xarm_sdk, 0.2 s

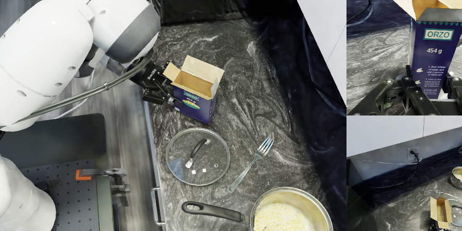R 419 264 61, 76 -60 -25, -61 -79 3, 40. Camera 286 -337 943, 9 52 -85, 98 -18 0
arm.set_servo_cartesian([419.4, 264.5, 60.7, 174.3, -75.2, -32.3])
arm.set_gripper_position(388)

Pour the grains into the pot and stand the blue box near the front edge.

arm.set_servo_cartesian([420.4, 266.1, 50.3, 174.9, -76.7, -33.5])
arm.set_gripper_position(4)
